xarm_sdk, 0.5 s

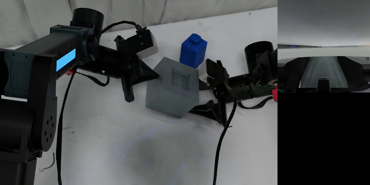R 441 -145 14, 22 87 -44, -97 25 2, 57. L 463 -61 98, -4 -84 -54, 100 -4 -1, 0. Camera -47 72 776, 57 -11 -82, -19 -98 0
right.set_servo_cartesian([441.3, -145.5, 13.6, 177.0, 64.2, -107.4])
right.set_gripper_position(581)
left.set_servo_cartesian([463.3, -60.5, 97.8, -179.3, 57.1, 88.2])
left.set_gripper_position(0)

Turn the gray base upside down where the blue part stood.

right.set_servo_cartesian([432.2, -179.5, 13.9, 178.2, 64.3, -105.7])
right.set_gripper_position(571)
left.set_servo_cartesian([446.4, -118.1, 113.6, -178.2, 57.3, 89.2])
